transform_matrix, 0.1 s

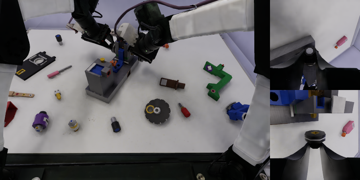R 433 -95 85, 63 25 -74, 76 -41 51, 24. L 515 58 82, 41 -25 -87, 76 -42 49, 24. Camera -85 -25 483, 64 -4 -76, -3 -100 3
right matrix: 0.176 0.758 0.628 0.433 0.879 -0.409 0.246 -0.095 0.444 0.509 -0.738 0.085; gripper: 0.024
left matrix: 0.494 0.765 0.414 0.515 0.869 -0.424 -0.254 0.058 -0.018 0.485 -0.874 0.082; gripper: 0.024

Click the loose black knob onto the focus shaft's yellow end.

right matrix: 0.194 0.764 0.616 0.432 0.884 -0.407 0.227 -0.091 0.425 0.501 -0.754 0.083; gripper: 0.000
left matrix: 0.485 0.768 0.419 0.517 0.875 -0.420 -0.242 0.060 -0.010 0.484 -0.875 0.081; gripper: 0.000
